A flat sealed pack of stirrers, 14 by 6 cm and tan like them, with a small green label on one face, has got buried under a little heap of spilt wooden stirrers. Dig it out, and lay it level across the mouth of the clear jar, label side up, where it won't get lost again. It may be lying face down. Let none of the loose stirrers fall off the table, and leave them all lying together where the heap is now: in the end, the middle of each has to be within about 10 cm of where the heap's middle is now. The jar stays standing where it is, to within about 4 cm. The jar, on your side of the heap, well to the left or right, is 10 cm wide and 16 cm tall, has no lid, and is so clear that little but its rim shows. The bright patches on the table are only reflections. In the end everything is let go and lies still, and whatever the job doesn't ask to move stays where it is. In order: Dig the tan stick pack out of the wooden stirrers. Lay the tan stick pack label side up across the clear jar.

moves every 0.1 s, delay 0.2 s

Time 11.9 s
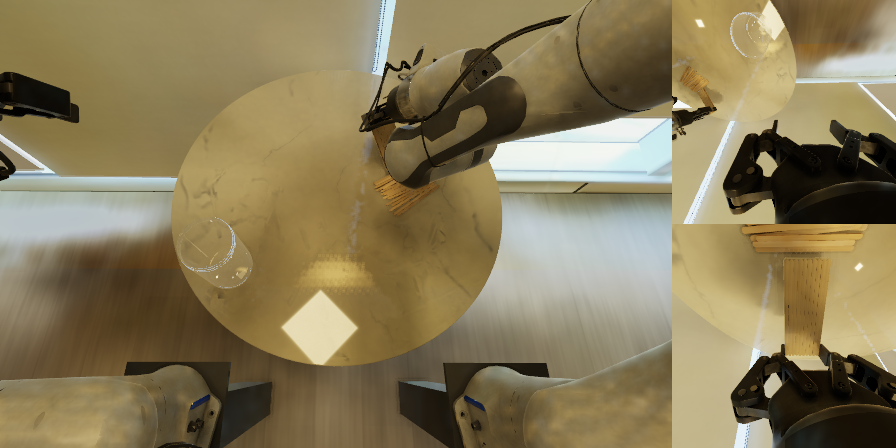C566 R525654387472581551412500452060e574530284 L411581320500588547400498502088e424538171

hold
R499502501
R499502501
R499502501
R499502501
R499502501
R499502501
R499502501
R499502501
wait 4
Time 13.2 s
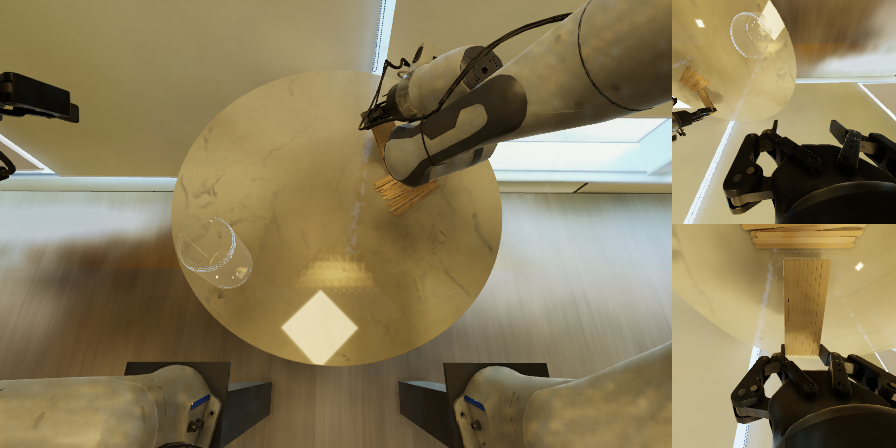C566 R525654387472581551413500451060e574529284 L411581320500588547400498502088e424538171

hold
hold
hold
hold
hold
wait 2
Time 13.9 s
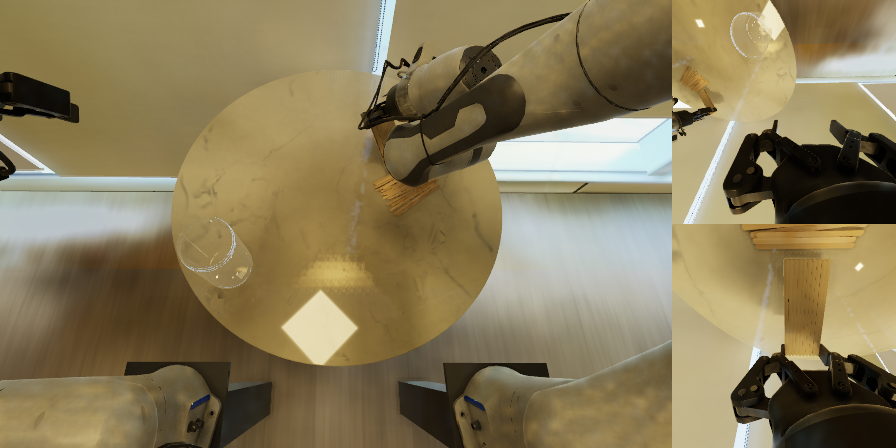C566 R525654387472581551412500452060e574529284 L411581320500588547400498502088e423537172

R500495499498500497490 L506505504497499497500
R500491499495501494490 L511510509495497493500
R498476495486500490490 L526521520487493485500
R497459490479498487490 L539530531481489478500
R494440483475495491490 L551537540474486473500
R493428476473492497490 L557541545469485470500
R491428470475489508490 L558541547466484470500
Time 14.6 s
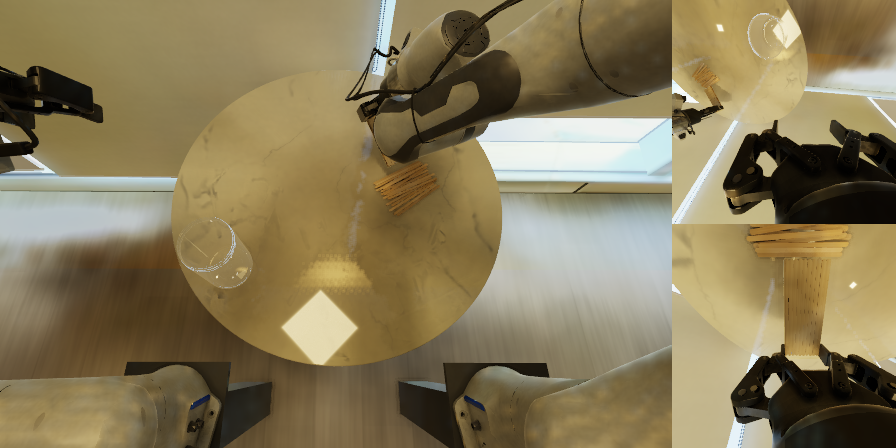C566 R523650386480592534413500451060e572526279 L419589325512592537402516493088e422529183

R492433468478487516490 L556540548464483470500
R491440469485486524490 L555538547463483471500
R490446470491485528490 L554536545462483472500
R489451471498486531490 L554534543461483474500
R489453471503488532490 L553532542461483475500
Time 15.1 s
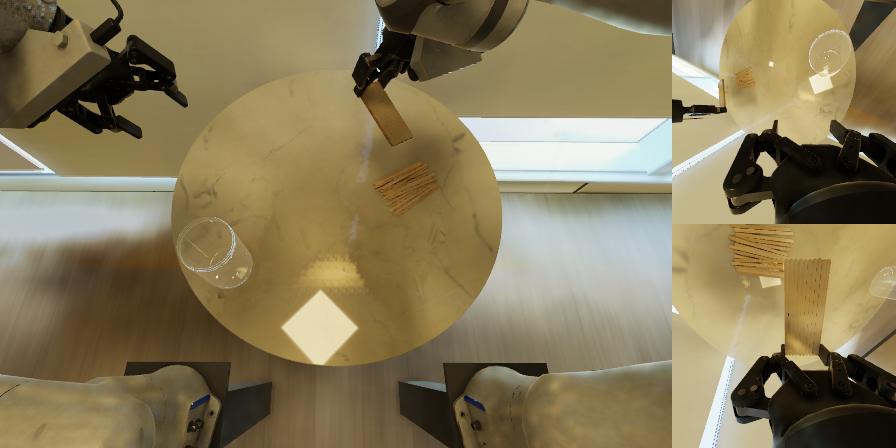C566 R515624376457590504426468441060e576519269 L441605338545589503418542461088e419513220

R491457472509490532490 L553530539460483476500
R493461471513493531490 L553528537459483477500
R495468471517495530490 L552526534458484477500
R497472471520497529490 L552524532458484478500
R498478474523500527490 L551521529458485478500
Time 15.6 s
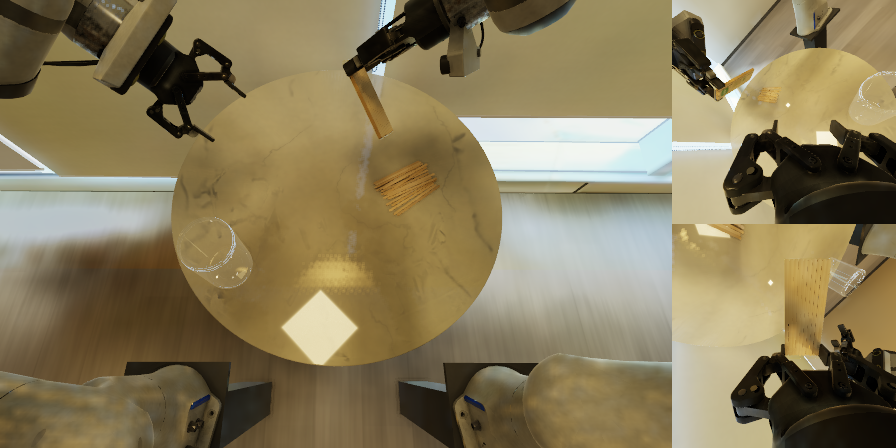C566 R506606369420560503457446428060e578516262 L461617348573564477445536425088e423515258

R499481476525502526490 L550518525457485478500
R500486479526505524490 L549514520457486478500
R501490481526506523490 L548510516458487478500
R503495485524507519490 L542505511463489481500
R504498488521508516490 L537501507467491483500
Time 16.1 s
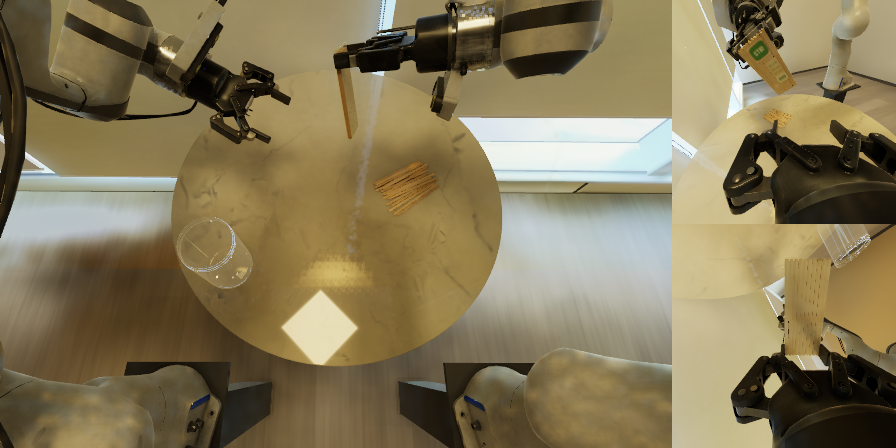C566 R500596364404520517476459412060e578514257 L481625354592526469468501405088e427529284

R506502492515506510490 L526496504476493487500
R506505494510505507490 L518492503483495490500
R507506495505503503490 L509490503490497494500
R508507496 L503489503494498496500
R508507495 L500490502497499498500
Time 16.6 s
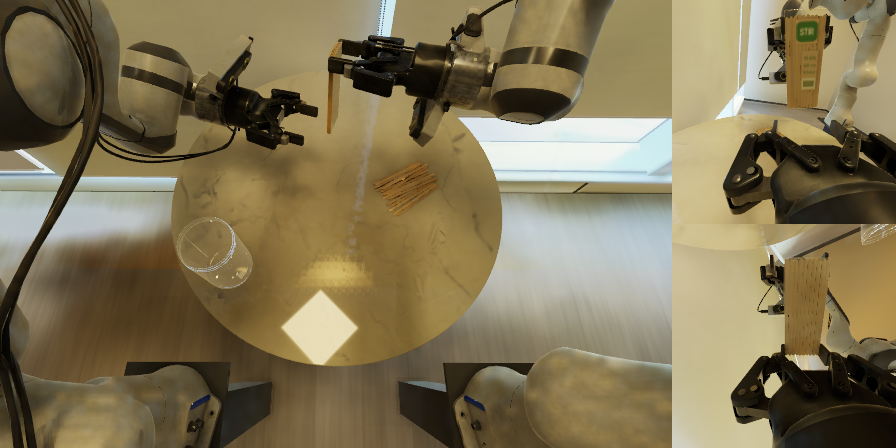C566 R499593362403500526475475406060e578514257 L493628355596503473474476406088e428537293

R508507495 L499491502498499498500
R508508495 L499491502
R508507495 L500491501
R505505495 L500493501
R502502496 L500495501
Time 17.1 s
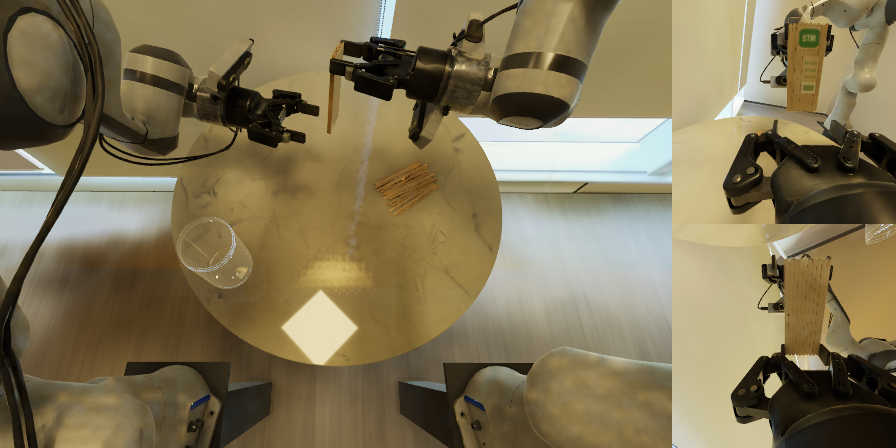C566 R500595362404499527474475407060e579514258 L492626355596501474475474407088e428538294

R499500497 L500496500
R498499498 L500497500
R499499499 L500498499
hold
hold
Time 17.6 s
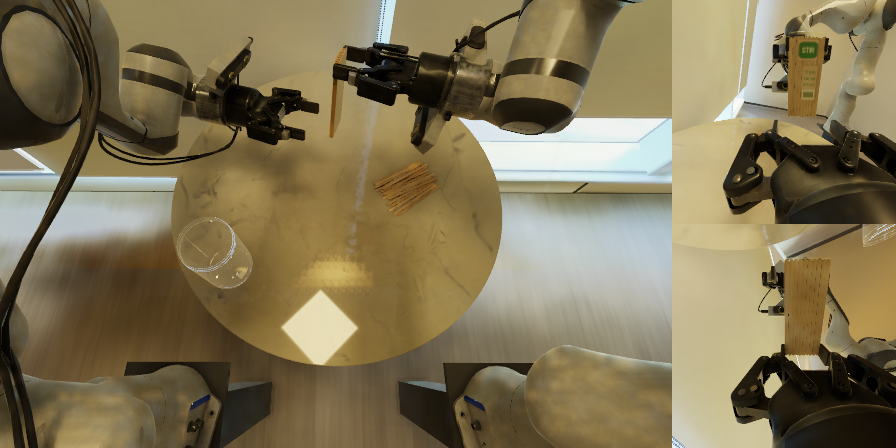C566 R500596361404499527474475407060e579514258 L493625356597500474475474407088e428538293

hold
hold
hold
hold
hold
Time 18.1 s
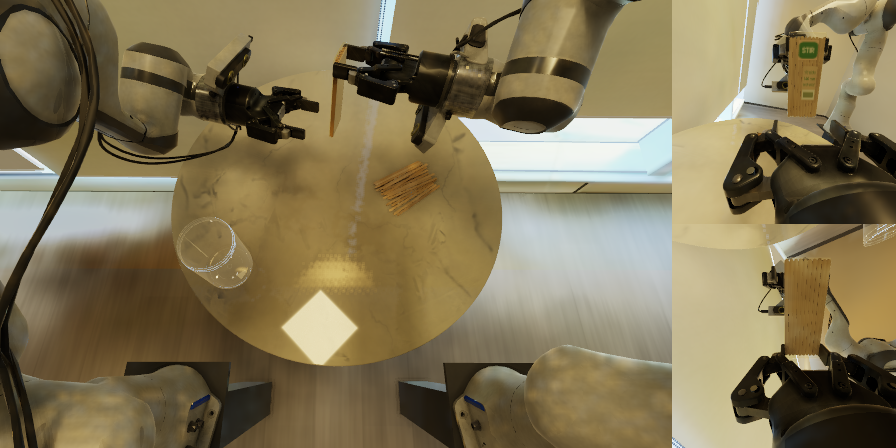C566 R501595361404500527474475407060e579514257 L493625356597500474475474407088e428537293

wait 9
L503500500
L506498499501500500500
L515497497502501500500
L524495495503501501500
L527497495
L528499495
L523501496
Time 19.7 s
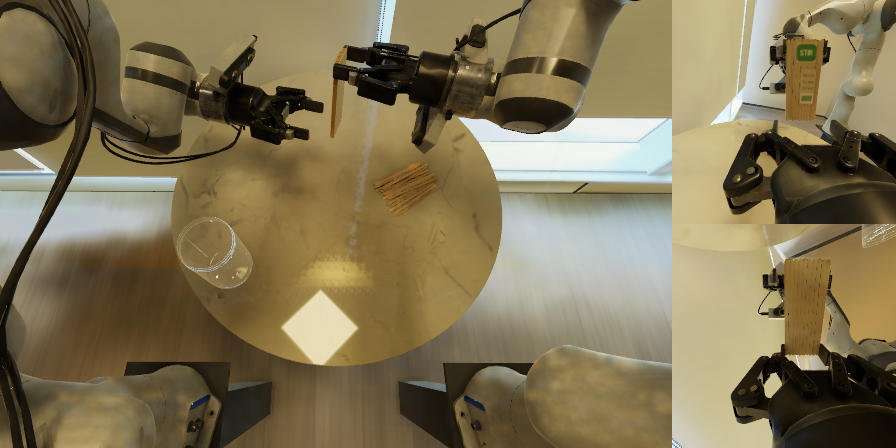C566 R501595361404500527474475407060e579514257 L497623354596499472473475407088e428536292

L516502498
L510503500501498501493
L505503502501498501493
L503503502501498501495
L503503502
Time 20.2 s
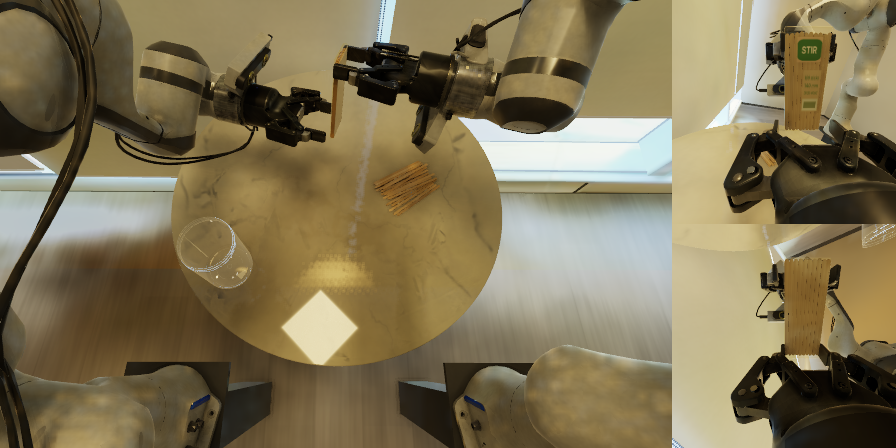C566 R501595361404500527474475407060e579514257 L502623352596500472473475407080e430535291

L503503502
L503502502
L503502501
L502501500
hold
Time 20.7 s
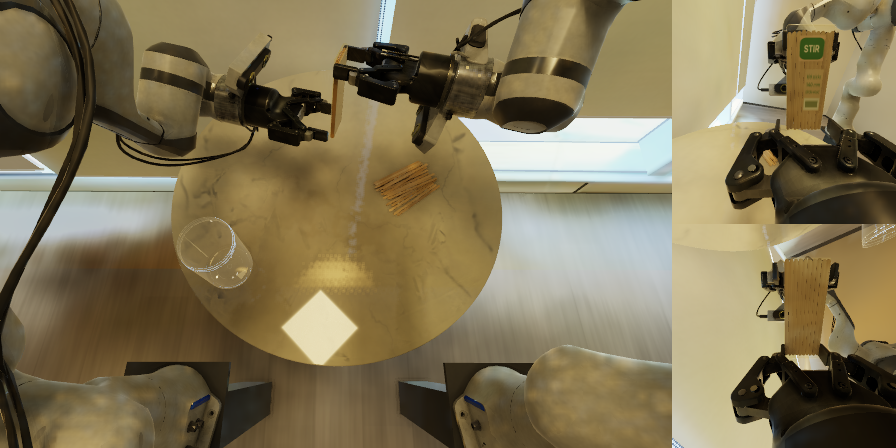C566 R501595361404500527474475407060e579514257 L502623353596501473474475407080e430535291

hold
L499501500500500500466
L499500500500500500466
L499500500500500500469
L499500500500500500479
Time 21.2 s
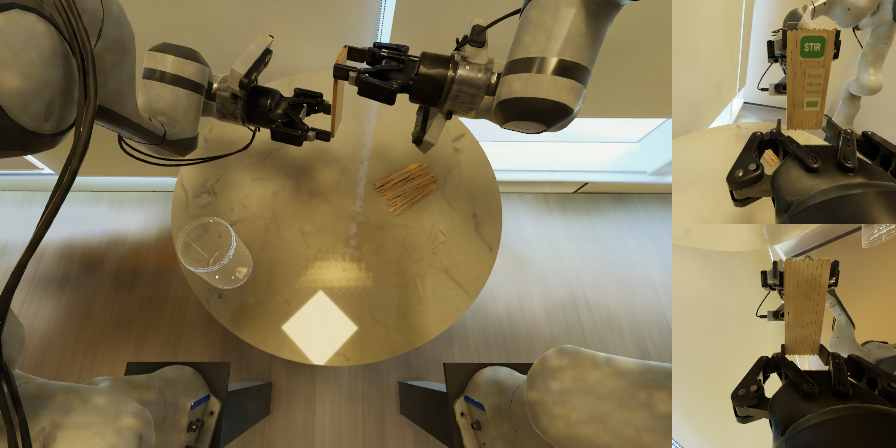C566 R501595361404500527474475407060e579514257 L503623353596501474475476406067e431535290

L500500500500500500486
L500500500500500500487
L500500500500500500487
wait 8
R500499499500500500528
R500499499500500500528
R500499499500500500528
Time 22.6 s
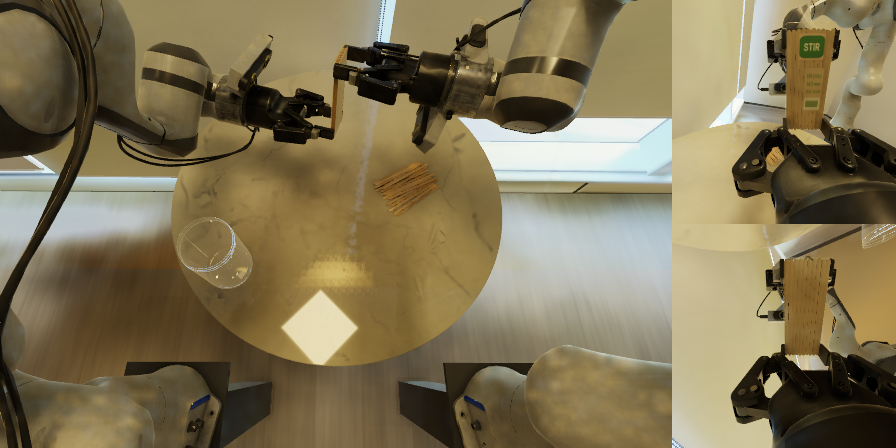C566 R501595361404500527474475407060e578514257 L503623353596501474475476406060e431535290

R501500499500500500519
R512500497499500500509
R523500494
R542500488 L496498501502502503490
R557500482 L493497501504505507490
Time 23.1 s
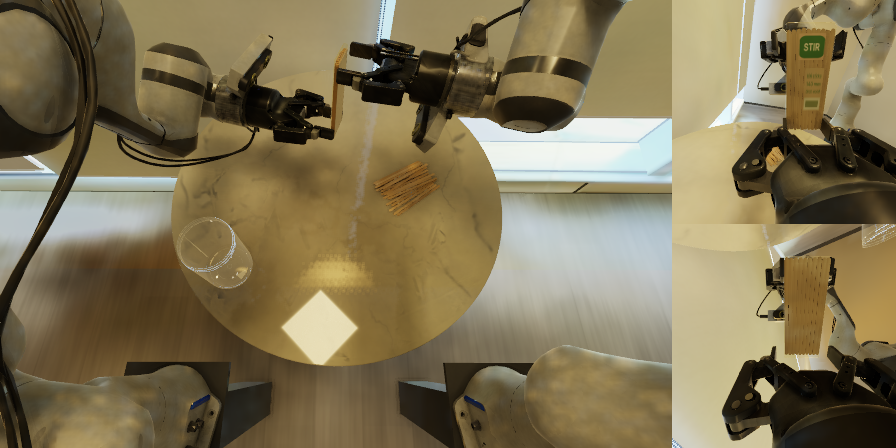C566 R502595361404501527474475407088e579514256 L503623352596501474475476406060e431534290

R560500479 L480494497511511518490
R557500479 L469490493517517527490
R541500481 L456487486522521532490
R527500483 L448484481524522534490
R513500487 L442487473525522533490
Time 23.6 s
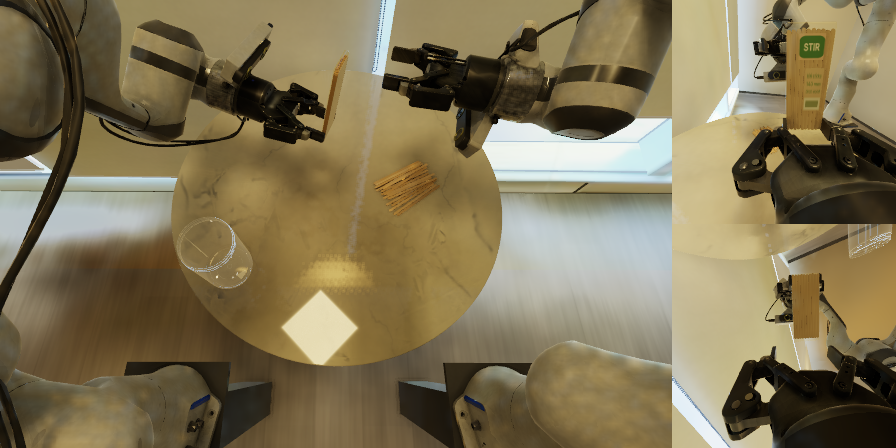C566 R521595358404501527474475407088e580513253 L496623350590524463466484407060e431529284

R506500489 L439492468526522532490
R503500491 L437499461527523530490
R503500492 L435503455528524527490
R503500492 L435507451529525525490
R504500493 L435509450530526524490
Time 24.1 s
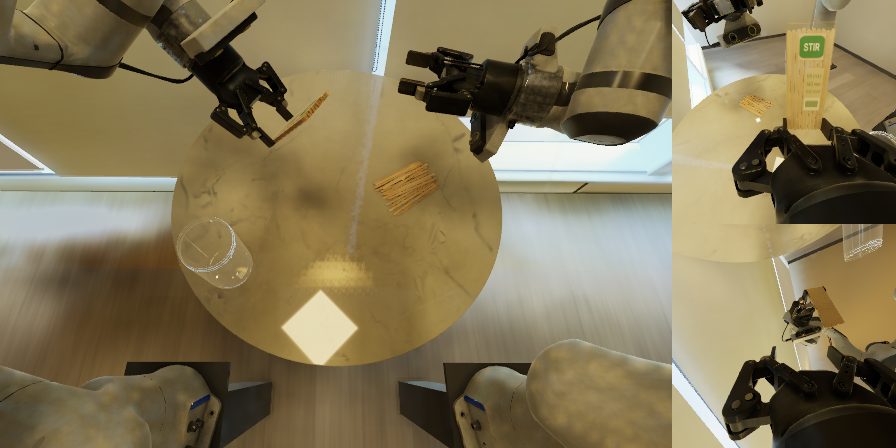C566 R524595356404501527474475407088e580513251 L473620341559568456443497418060e428518264

R503500496 L436512449531528522490
R501500498 L439514449531529521490
L445520453531530520490
L450524457531530520490
L461527466528527517490
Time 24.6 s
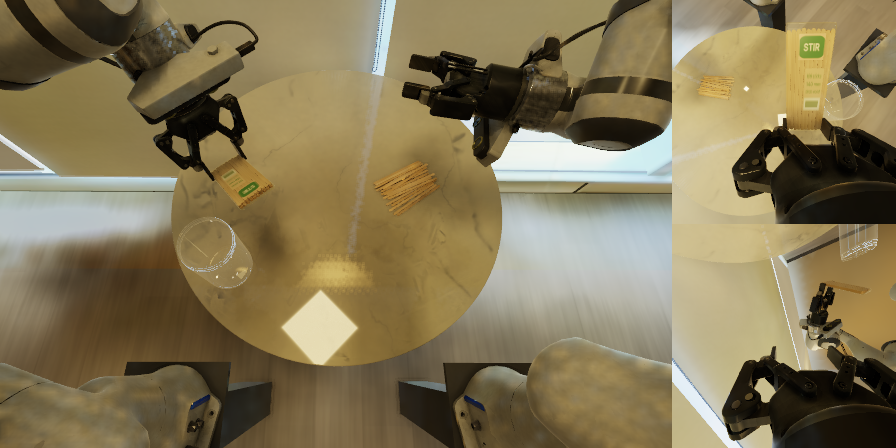C566 R525595354404501526474474407088e580512251 L450625325523593472418504444060e422511238

L470528474525524515490
L479523485519518511490
L484518493514513508490
L488511500509508506490
L490507505506504505490
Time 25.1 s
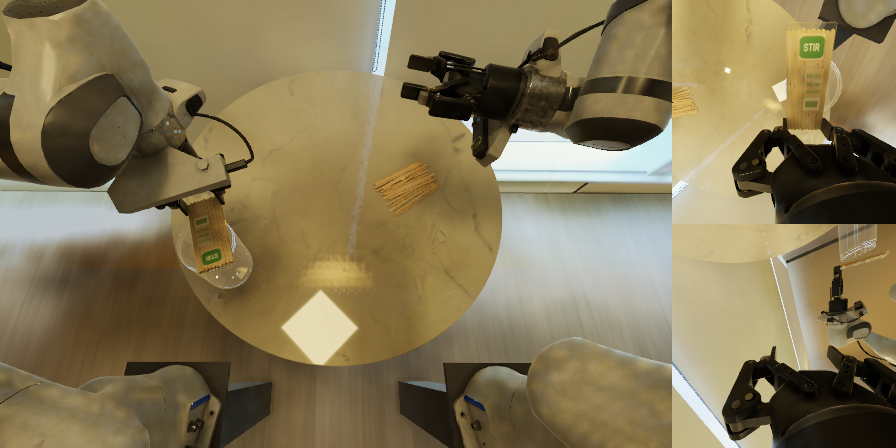C566 R525595354403501526475474407088e580512251 L441637314504600495405502470060e417512218

L491504507504502504490
L492503508503501503490
L491502508502500503490
L491501508501500503490
L492502507501500504490
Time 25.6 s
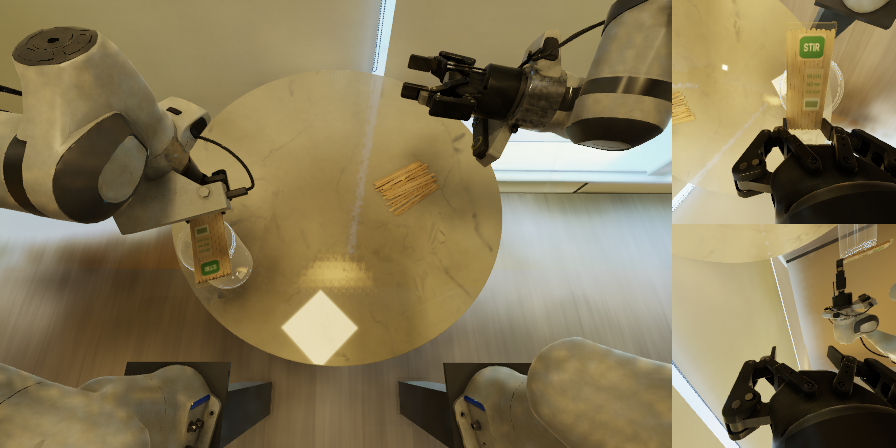C566 R525595354403501526475474407088e580512251 L441639314503600499404503473060e416512216

L492502507501500504490
L492502507501500504490
L492502506501500503490
L492502506501500503490
L493502505
L495501504
L497501503
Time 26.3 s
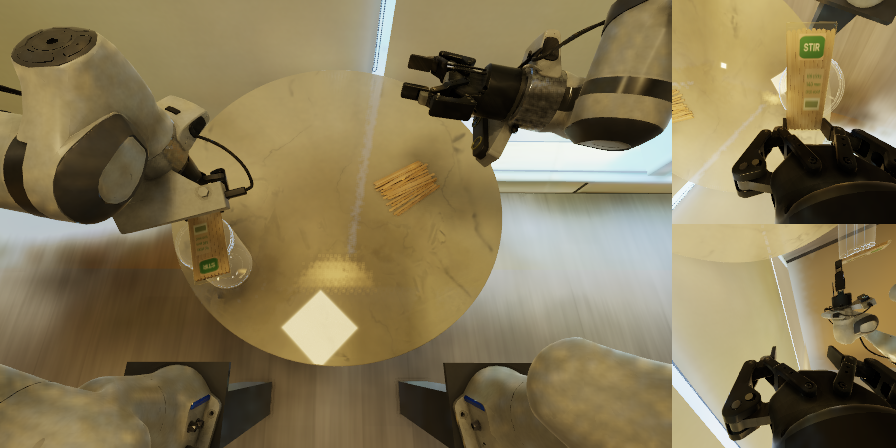C566 R525595354403501526474474407088e580512251 L440640315502600501404502474060e417512216

L498501502
L499501501
hold
L499501501499500501528
L499500501499500501528
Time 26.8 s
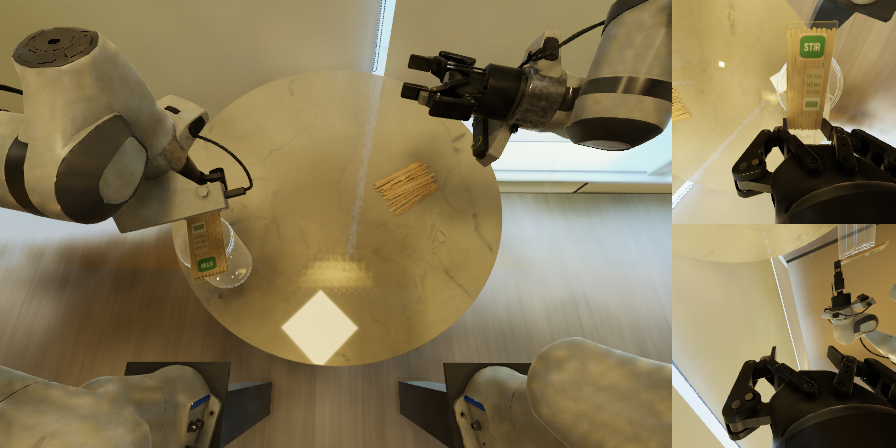C566 R525595354403501526474474407088e580512251 L439640315501600501403501474060e418512216

L499500501499500501528
L501498502499499500518
L502488503500499500509
L502480504
L500462506
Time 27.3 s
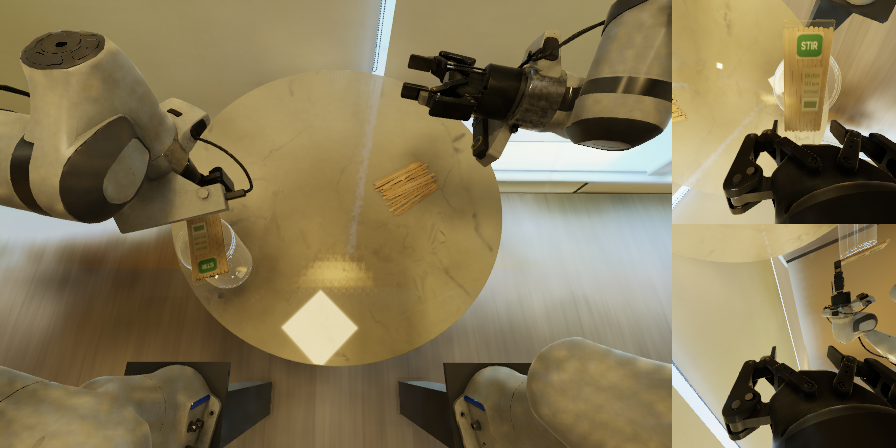C566 R525595354403501526474474407088e580512251 L438641315500600500403500474088e418512217

L498445508
L495438515
L493437520
L493452517
L493467513
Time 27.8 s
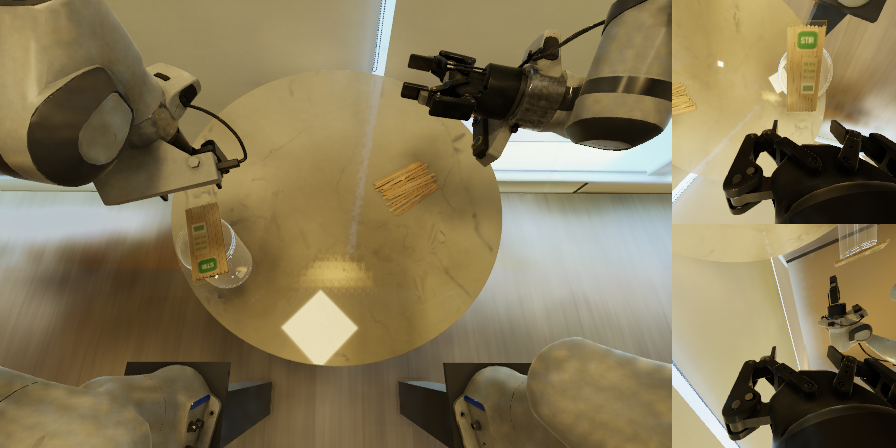C566 R525595354403501526474475407088e580512251 L438626322500600501404500473088e418512214

L496482505
L497491500498502499500
L498496497498502499500
L498497496498502499500
L498497496498502499500
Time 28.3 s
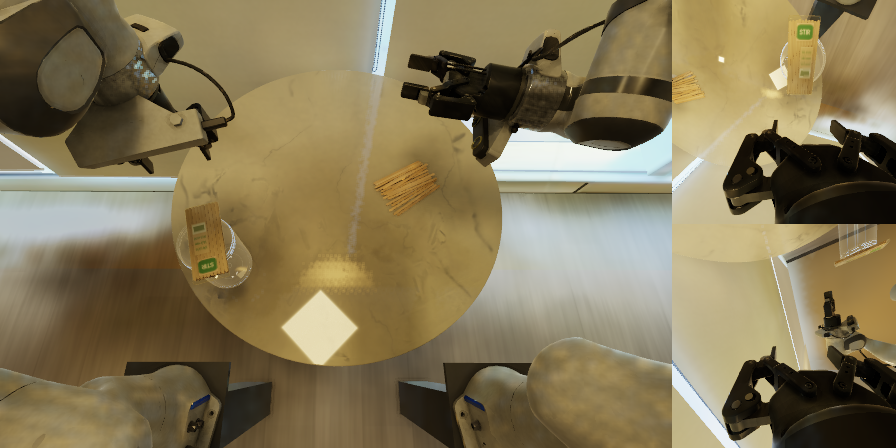C566 R525595354403501526475474407088e580512251 L437618326499600502404500472088e418513213

L498497496498502499500
L499497496
L500497497
L502498498
L503498498
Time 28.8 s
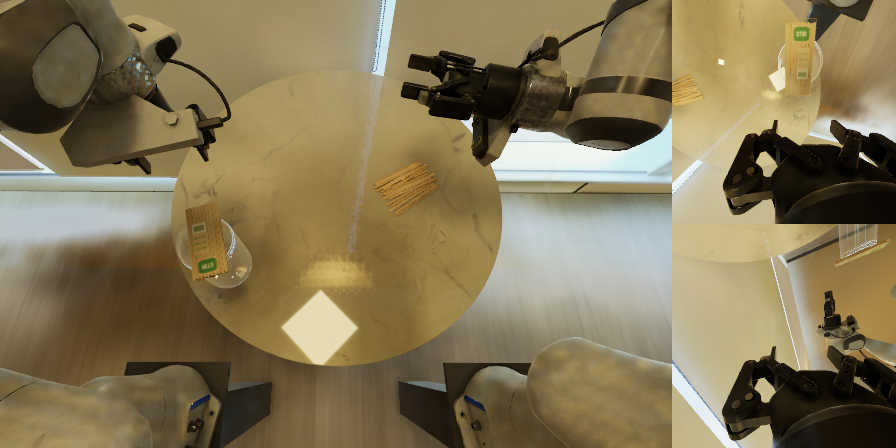C566 R525595354404501526474474407088e580512251 L436618326499600500404500473088e417513214

L503499499
L503499499
L503499499
L503499499
L502499499
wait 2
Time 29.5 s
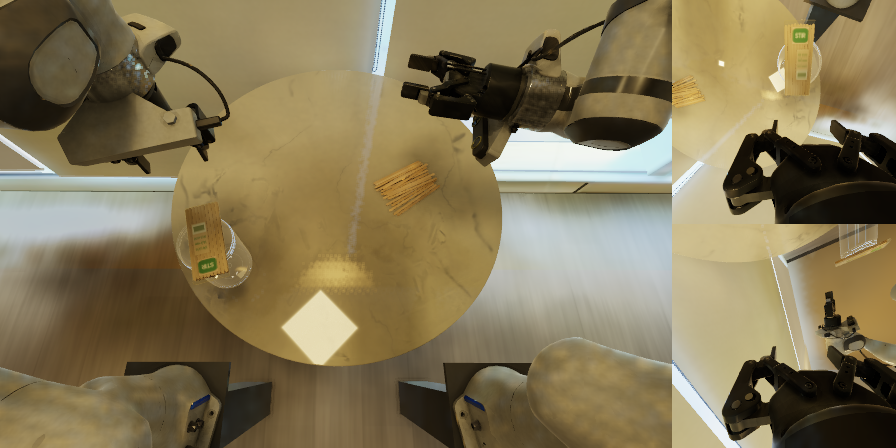C566 R525595354404501526474474407088e580512251 L436617325500600500403500474088e417513213

hold
hold
hold
hold
hold
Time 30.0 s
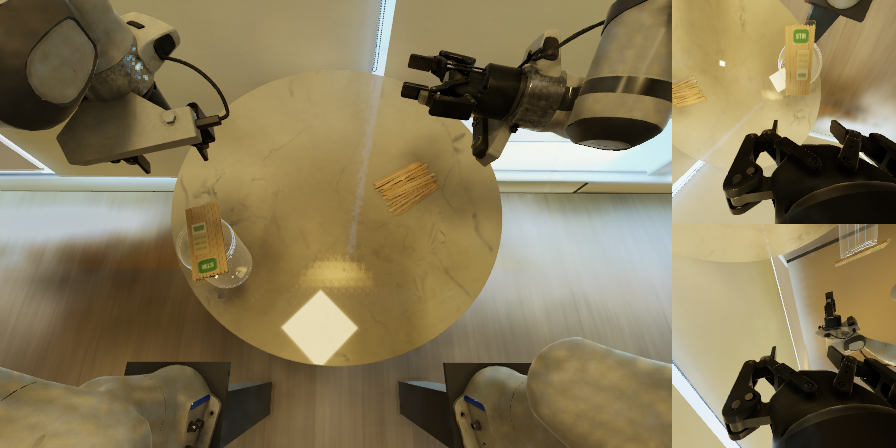C566 R525595355404501526474474407088e580512251 L436617325500600500403500474088e417513213

hold
hold
hold
hold
hold
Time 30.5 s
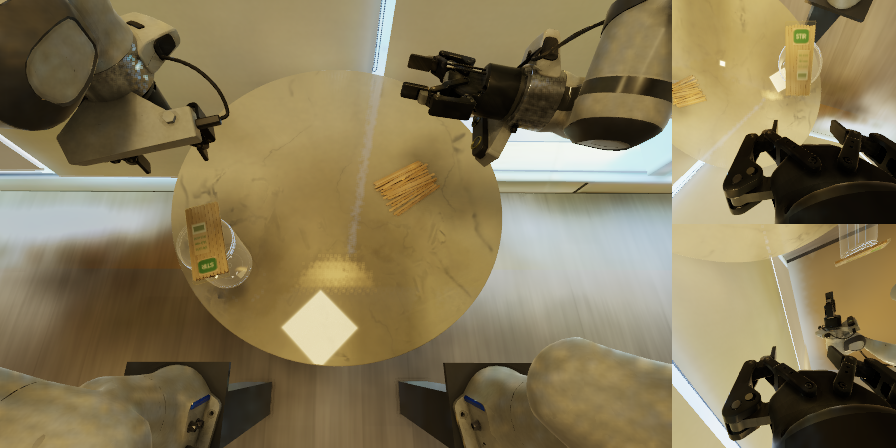C566 R525595354404501526474474407088e580512251 L436617325500600500403500474088e417513213

hold
hold
hold
hold
hold
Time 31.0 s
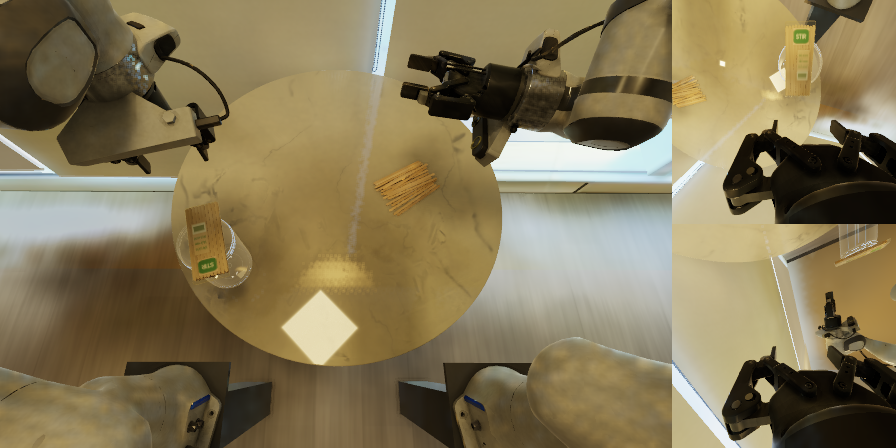C566 R525595354404501526474474407088e580512251 L436617325500600500403500474088e417513213

done
